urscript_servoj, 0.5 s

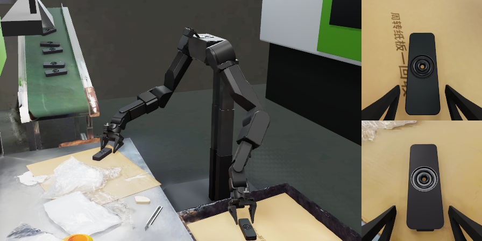R joints -32 1 26 -46 -8 28 30, 663 4 17, 47 52 -72, 73 -68 -1, 74. L joints -19 -32 14 53 76 30 3, 201 677 -91, 14 70 -70, 98 -19 0, 65. Torso joints 66. Base. Camera 897 1883 860, -30 -89 -34, -95 32 0
servoj([-0.5654, 0.0163, 0.4607, -0.8101, -0.1481, 0.4819, 0.5319]) # right
rq_move(67) # right
servoj([-0.3346, -0.5644, 0.2456, 0.9328, 1.3181, 0.5222, 0.0483]) # left
rq_move(89) # left
set_torso([0.066])
set_base([0.000, 0.000, 0.0000])

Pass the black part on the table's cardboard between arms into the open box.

servoj([-0.5793, 0.0124, 0.4700, -0.7769, -0.1355, 0.4773, 0.5023]) # right
rq_move(114) # right
servoj([-0.4393, -0.5718, 0.2798, 1.1238, 1.3254, 0.6573, -0.0143]) # left
rq_move(86) # left
